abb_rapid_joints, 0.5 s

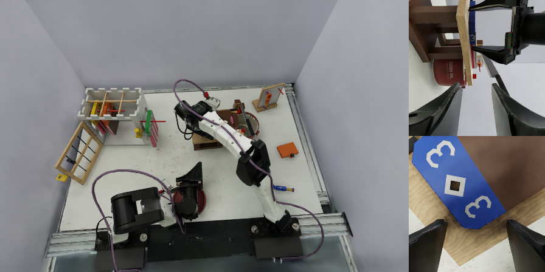R joints 40 130 127 -76 33 69, 404 -50 147, 48 -30 -82, -53 -85 0, 71. L joints -77 113 31 84 -76 -88, 237 -12 144, 100 -1 0, 0 0 100, 34. Camera -99 -21 995, 49 -3 -87, -7 -100 -1
T_ROB_R: MoveAbsJ [40.5,130.4,126.8,-75.8,33.3,69.4], vmax, fine, tool0;
T_ROB_R: g_MoveTo 70.8;
T_ROB_L: MoveAbsJ [-76.6,112.9,30.5,83.7,-76.2,-88.4], vmax, fine, tool0;
T_ROB_L: g_MoveTo 34.0;

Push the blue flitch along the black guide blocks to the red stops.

T_ROB_R: MoveAbsJ [37.4,127.6,122.3,-71.3,32.4,65.3], vmax, fine, tool0;
T_ROB_R: g_MoveTo 71.5;
T_ROB_L: g_MoveTo 34.2;
